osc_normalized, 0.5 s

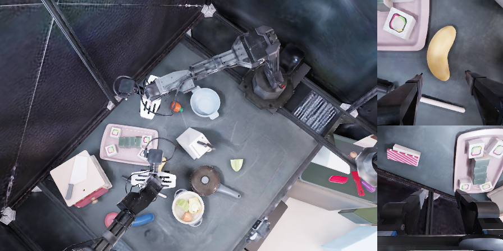R 269 -49 171, 32 19 -93, -49 87 1, 46. L 91 105 79, 26 -32 -91, -80 -61 -1, 51. Camera -121 151 1301, 19 -21 -96, -75 -66 -1

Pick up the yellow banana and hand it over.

[0.000, 0.000, 0.000, 0.000, 0.000, 0.000, -0.58, 0.006, -0.006, -0.022, 0.012, -0.001, 0.009, -0.71]
